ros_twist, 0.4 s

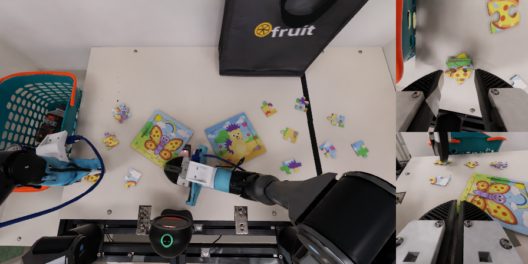R 194 63 21, 20 90 -38, 98 -21 1, 4. L 171 298 29, 2 1 -100, 30 -95 -1, 52. Camera 143 -26 585, 28 1 -96, 1 -100 -1

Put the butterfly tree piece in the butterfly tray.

right_twist: {linear: {x: 0.000, y: 0.000, z: 0.000}, angular: {x: 0.00, y: 0.00, z: 0.00}}
right_gripper: {position: 0.004}
left_twist: {linear: {x: 0.004, y: -0.001, z: -0.003}, angular: {x: -0.01, y: -0.01, z: 0.00}}
left_gripper: {position: 0.052}
